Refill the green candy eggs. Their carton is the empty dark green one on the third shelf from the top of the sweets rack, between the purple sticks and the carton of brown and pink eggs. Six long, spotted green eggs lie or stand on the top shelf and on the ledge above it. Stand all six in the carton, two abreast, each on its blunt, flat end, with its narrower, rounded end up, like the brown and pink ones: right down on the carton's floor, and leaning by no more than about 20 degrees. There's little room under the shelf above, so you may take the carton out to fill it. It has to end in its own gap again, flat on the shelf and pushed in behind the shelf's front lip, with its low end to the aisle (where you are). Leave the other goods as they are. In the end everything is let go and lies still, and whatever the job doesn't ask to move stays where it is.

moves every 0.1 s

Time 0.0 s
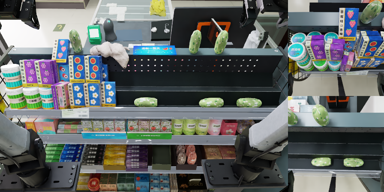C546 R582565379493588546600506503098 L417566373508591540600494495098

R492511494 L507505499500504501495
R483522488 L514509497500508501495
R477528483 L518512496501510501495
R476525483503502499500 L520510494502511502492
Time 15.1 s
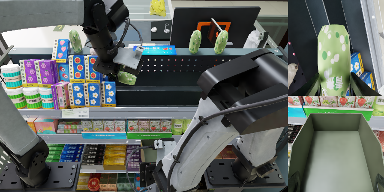C546 R514648322483568571598509515084 L477606378511598517470519407034

R505462511505501493500 L507471496504509493500
R503454513505501494500 L506469497505509494500
R501448514504501496500 L505467499505509494500
R503447516505500495500 L505468498505510494500
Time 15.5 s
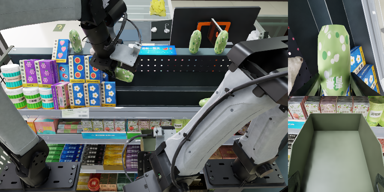C546 R514636325485568572599509511084 L475603379510598518466520408034

R506448518506500493500 L504468497505510494500
R506463514506499492500 L507473495504508493500
R507463515506498493500 L507472495504508493500
R508461517506498493500 L507471496505509493500
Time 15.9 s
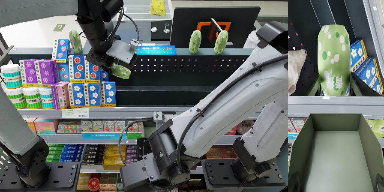C546 R515625328488567573599507510084 L473600380508598519462520410034

R507452520505499495500 L506469498505509493500
R504459516505499497500 L507472496505508493500
R504460517505499496500 L507472496505508493500
R506461520505499494500 L505471496505509494500
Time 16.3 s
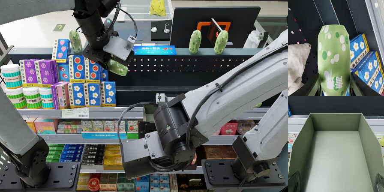C546 R515615332489566574599507508084 L471597381507598520460521411034

R505459521505499495500 L505470497505509494500
R503458525505499496500 L503467498506510495500
R502460529505499496500 L502467498506511495500
R499468534504499496500 L500466498506511496500
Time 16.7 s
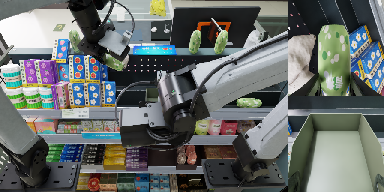C546 R516604340493565575600506504084 L468592383505597523455523414034

R496475536504498496500 L499466498506511496500
R491487536503497497500 L499466497506512496500
R485496537502497498500 L499467497506512497500
R481503538502497500500 L499468497506512497500
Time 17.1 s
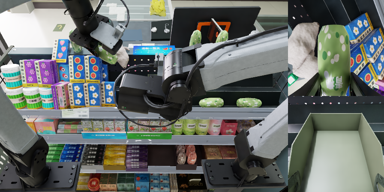C546 R517601350497565576600502502084 L464587385503597525450524417034

R478510538501496500500 L499468497506512497500
R481511525500495500500 L503474495505510496500
R481513522500495500500 L504476495504510496500
R482511521500496501500 L505477495504510495500
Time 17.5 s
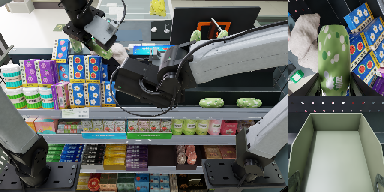C546 R514604361498564577600501501084 L461582387501596528444524421034

R482512523499497501500 L504476497505510495500
R486510517 L507480496504508495500
R486508513499497501500 L509481495503508494500
R487506512500497502500 L510481495503508494500
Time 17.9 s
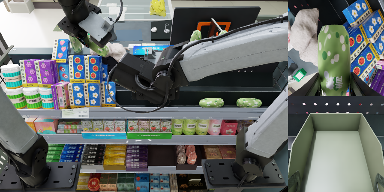C546 R512607366499565576600500501084 L458579387500596530441524423034

R488506513 L509482496503508494500
R489505513 L510484496503507494500
R489505511 L511485496503507494500
R490505510 L511485496503507494500
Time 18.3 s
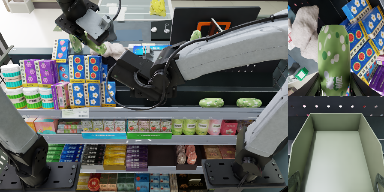C546 R511609369499565576600500501084 L457577387499595530440524424034

R490505510 L511485497503507494500
R491505510 L510485497503507494500
R491504508 L512487497502506493500
R492503505 L513488496502506493500
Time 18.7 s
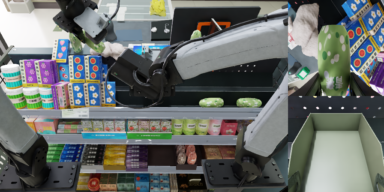C546 R510610371499565576600500502084 L457576388499595531438524425034

R493502503 L514489496502505493500
R493501502 L514489495502505493500
R494502502 L514489496502505493500
R494502502 L514490495502505493500
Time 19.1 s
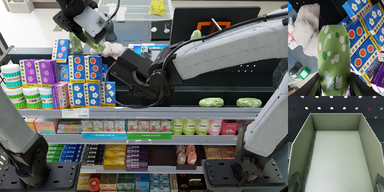C546 R510610372498565576600501502084 L457575388500595532438525426034

R495501502 L512491495502504493500
R497501502 L509493496501503495500
L506494497502502496500
L504496499502502498500
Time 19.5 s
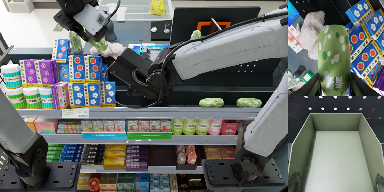C546 R508610372496565576600502503084 L459574387505595532437528427034

L502498500
hold
L500502501
L500502501
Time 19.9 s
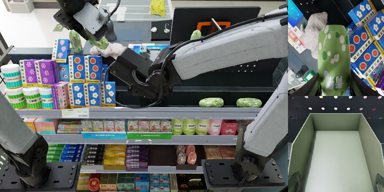C546 R508610372496565576600502504084 L460573387507594533437530429034

L499502500
L499502500
L499503500
L499502500
L499503500
L499502500
R499502501499501500500 L499502500
R498504502
R498506503499500501500
R497505504
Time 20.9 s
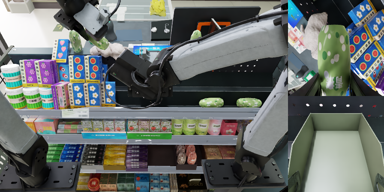C546 R509612373497566575600501503084 L460573387507594533437530429034

R497505505
R497506505
R497507504499499501500
R497507504
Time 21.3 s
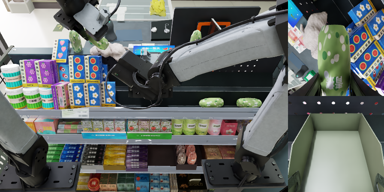C546 R509614374497566575600501502084 L460573387506594533437530429034

R496506504
R497505503
R498504502
R498503501
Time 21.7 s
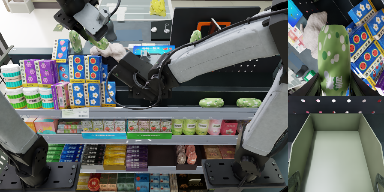C546 R509616375497566575600502503084 L460573387506594533437530429034

R498502500500500500514
R498502500500500500514
R499501500499500500510
hold
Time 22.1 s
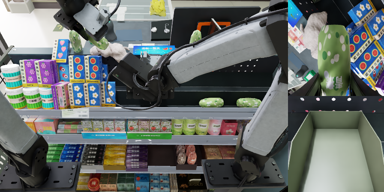C546 R509617375497567575600501503097 L460573387506594533437530429034

R498499500
R498499499
R498490496501498503500
R499481492503497506500
R500471489504497507500
R503465488504497508500
R503461491504497505495
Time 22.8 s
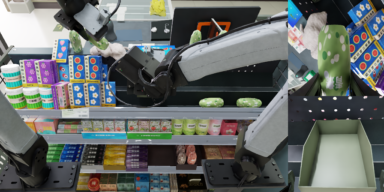C546 R509609373491564577600508505096 L460573387506594533437529428034

R506459495503499502495
R509460501502500500492
R511458506503500499492
R520464513503500498492
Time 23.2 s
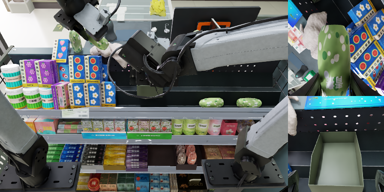C546 R511599374490562578599510505086 L460573387506594533437529428034

R526471519503500497492
R528475523502500497492
R525476524502498498492
R522477525502497499492
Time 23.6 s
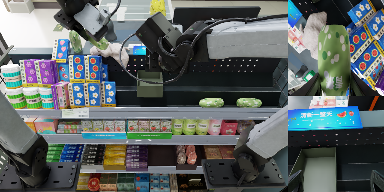C546 R522594381496562578600505501075 L460573387506594533437529428034

R520475526503496500492
R519473526504495501492
R519472525505495501492
R520472524505495501492
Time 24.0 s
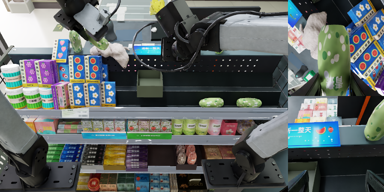C546 R531592388499563578600502500065 L460573387506594533437529428034

R521472523506495501492
R520474520506495502494
R517476516506495502500
R513478513506495502500
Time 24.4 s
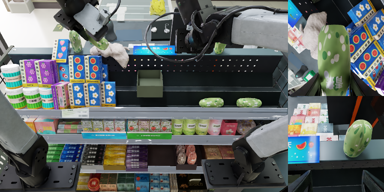C546 R542588395500562579600501499057 L460573387506594533437529428034

R505482509506495502500
R504483507505495502500
R503484506505496502500
R506485506505497502500
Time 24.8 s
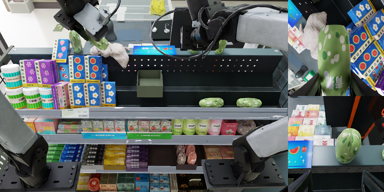C546 R545587397500562579600500501057 L460573387506594533437529428034

R504485506506497503500
R504485506506497503500
R504486505505497503500
R504488505505497502500
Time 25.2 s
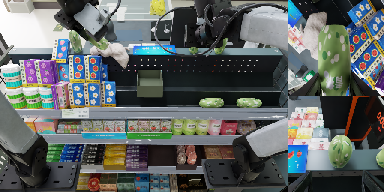C546 R548586398499561579600500501057 L460573387506594533437529428034

R502488504505497502500
R499488503505497502500
R497489502505498502500
R497490501504498502500
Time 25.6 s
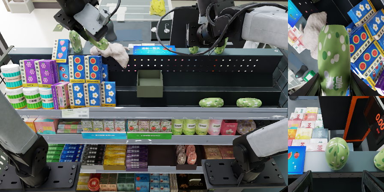C546 R549585399499561580600500502057 L460573387506594533437529428034

R497490501504498502500
R497489501504498502500
R498490501504499502500
R499493501503499501500
R499497501
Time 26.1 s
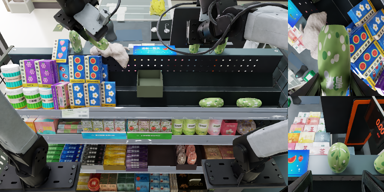C546 R548582399497558582600501503057 L460573387506594533437529428034

hold
hold
R500502500
R500502499
R500502499
R500502499
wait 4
R501502505500500501500
R501503509501499501500
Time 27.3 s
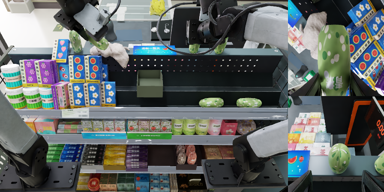C546 R548582399496557582600502503057 L460573387506594533437529428034

R501505514
R501508517
R500510518
R499510518501499501500
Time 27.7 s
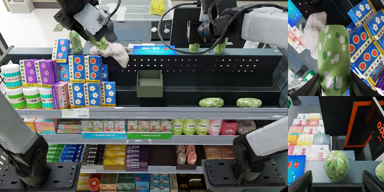C546 R549585403496557582600502503057 L460573387506594533437529428034

R498510517
R498510517
R498509515500500500500
R499508514
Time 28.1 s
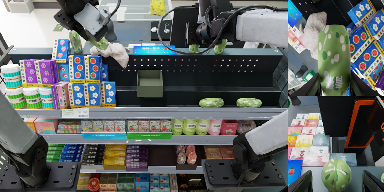C546 R549588407496557582600502503057 L460573387506594533437529428034

R499506511
R500503509
R500501507500500501495
R499501506500500500495
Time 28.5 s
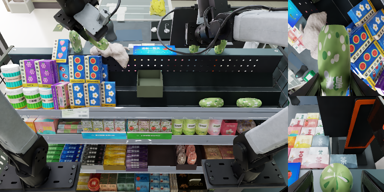C546 R549590409497558582600502503054 L460573387506594533437529428034

R499502505500500500492
R499500504500500500492
R499499504500500500492
R499499504500500500492
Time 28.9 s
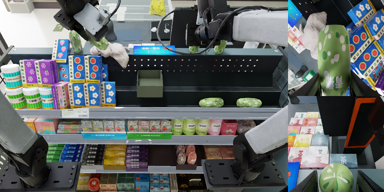C546 R549590409497558581600502503043 L460573387506594533437529428034

R499498504500500501492
R499496504501500501492
R500494503502500501492
R500494503502500501492
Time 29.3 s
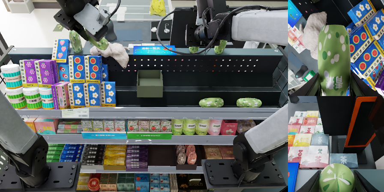C546 R549591409497559581600502503035 L460573387506594533437529428034

R500495502501500501495
R499496502501500501495
R500492497498500500506
R502490491494500499500
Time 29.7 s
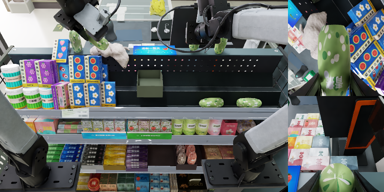C546 R549588410496558581600502503035 L460573387506594533437529428034

R493486487492499499500
R483487482491498500500
R473495478488497500500
R466502475486495500500
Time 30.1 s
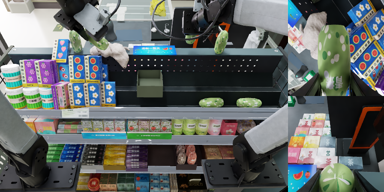C546 R543580408491561579600504508035 L460573387506594533437529428034

R467514473484496499500
R470522472482498499500
R471528471481498498500
R472528472481499498500
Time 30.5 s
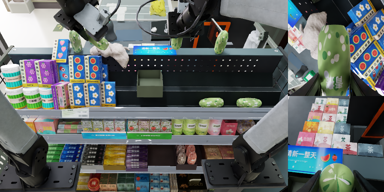C546 R530584402486571569599506514035 L460573387506594533437529428034

R475527475482499498500
R478525478484499499500
R483523481486499499500
R490518484489500499500
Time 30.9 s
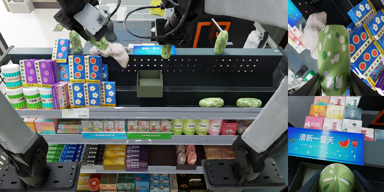C546 R522590398484579559598508516035 L460573387506594533437529428034

R492515486491500499500
R492514487492500499500
R491514488492499499500
R492514488492499499500
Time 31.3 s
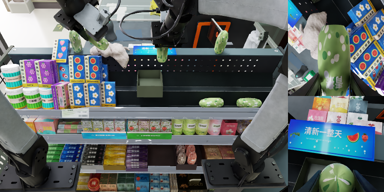C546 R519592397483581556598509516035 L460573387506594533437529428034

R494513489493499499500
R494511489493499499500
R493511489493499498500
R493511489493500498500
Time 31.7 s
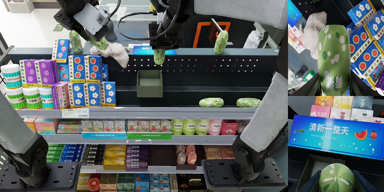C546 R516594397482583552598511518035 L460573387506594533437529428034

R497511489494500498500
R500509489495500498500
R502508490496501498500
R503507491496501498500
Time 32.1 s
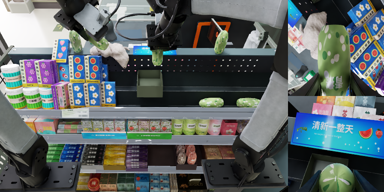C546 R515594396481584551598511518035 L460573387506594533437529428034

R503507491496501498500
R503507491496500497500
R502507492497500498500
R502506494498500498500
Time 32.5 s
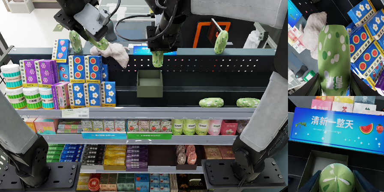C546 R515595395482585549598511517035 L460573387506594533437529428034

R502504497
R503504498
R502503498
R502503499
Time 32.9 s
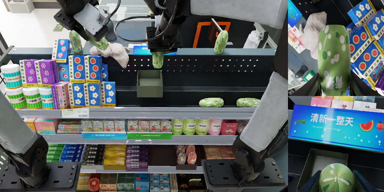C546 R515596394483586548598510517035 L460573387506594533437529428034

R502502499
hold
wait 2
R500498501
hold
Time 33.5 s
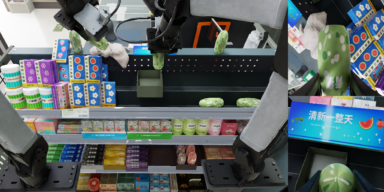C546 R516596394483586548598510517035 L460573387506594533437529428034

hold
hold
R493499505502502500500
R487499509505503500500
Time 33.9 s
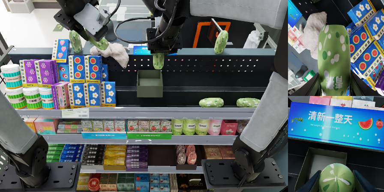C546 R515597393484586549598509517035 L460573387506594533437529428034

R478501512506504501500
R472500516507504501500
R469500519508503502500
R467499520509503503500
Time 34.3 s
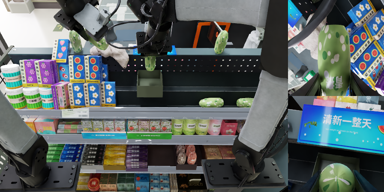C546 R508599395486584552599506516035 L460573387506594533437529428034

R475506519507502504500
R482512518506502504500
R491518514504502503500
R495524509502501502500
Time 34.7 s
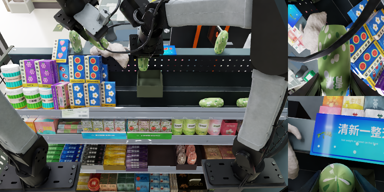C546 R503603398485581556598508516035 L460573387506594533437529428034

R498527504
R498525503500501500500
R499519503
R498514503500501500500
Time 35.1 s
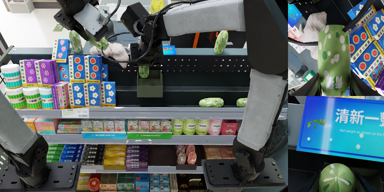C546 R504610398486582555599507515035 L460573387506594533437529428034

R498510503500501500514
R498507503500501500506
R498506503
R499506502
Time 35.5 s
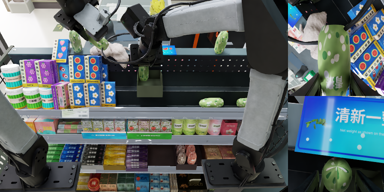C546 R504610398485582556599507515041 L460573387506594533437529428034

R499506502
R499506501
R499506501
R503497492499500498500
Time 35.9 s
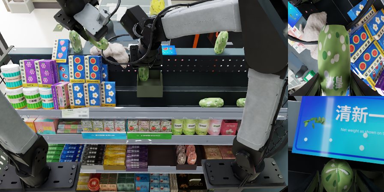C546 R504612398486582555599507514041 L460573387506594533437529428034

R507487484498499497500
R510480479497496496500
R513472477498493496500
R519467479498489495500
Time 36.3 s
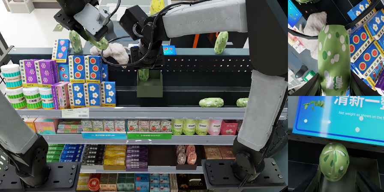C546 R505609394488584553598503517041 L460573387506594533437529428034

R524469479497485493500
R529477476494480489500
R532484474492477487500
R536491473491476485500
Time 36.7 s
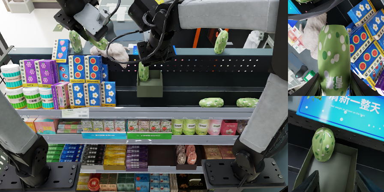C546 R512602389488586549595495532041 L460573387506594533437529428034

R537495472490475484500
R536498473490474484500
R536501475490474485500
R536505477490473485500
